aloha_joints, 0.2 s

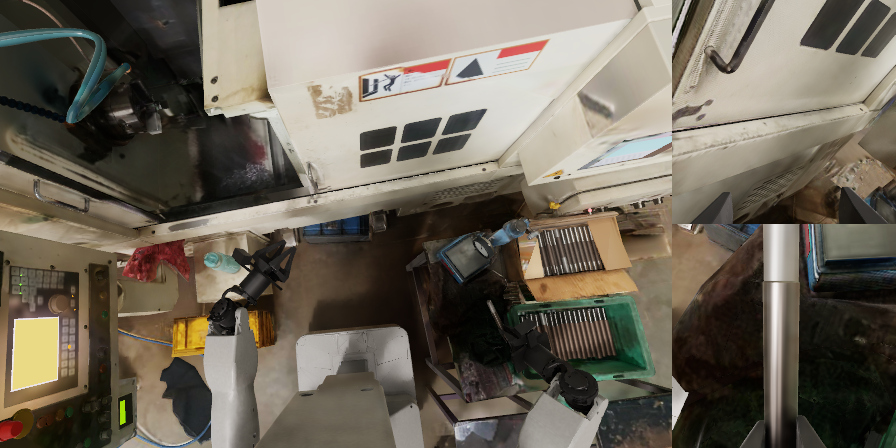R joints 40 4 -46 123 23 -21 78, 196 -430 175, 54 32 -77, 44 -89 -6, 12. L joints -23 5 2 -120 26 32 35, 456 103 300, 71 -70 -11, -56 -65 50, 43. Torso joints -217. Base. Head -10 52. Camera 306 -73 1150, 23 5 -97, -10 -99 -8
[-0.394, 0.089, 0.034, -2.092, 0.450, 0.551, 0.611, 0.48, 0.695, 0.072, -0.809, 2.153, 0.404, -0.364, 1.359, 0.13, -0.217, 0.000, 0.000, 0.000, -0.174, 0.913]

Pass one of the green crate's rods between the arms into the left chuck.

[-0.394, 0.089, 0.034, -2.092, 0.450, 0.551, 0.611, 0.49, 0.686, 0.073, -0.722, 2.159, 0.382, -0.337, 1.323, 0.00, -0.217, 0.000, 0.000, 0.000, -0.174, 0.915]
